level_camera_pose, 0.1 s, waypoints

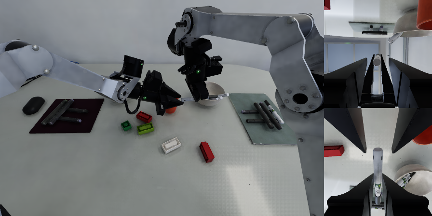R 124 315 360, 21 98 3, -15 0 99, 13. L 62 317 353, 93 35 12, -13 0 99, 35. Camera 463, 0 71 70, 100 0 0
R531579340521598503485500599013 L516579338593535512487500599035

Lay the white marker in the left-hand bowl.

R528579340522598503487500599000 L517579338593535512487500599035
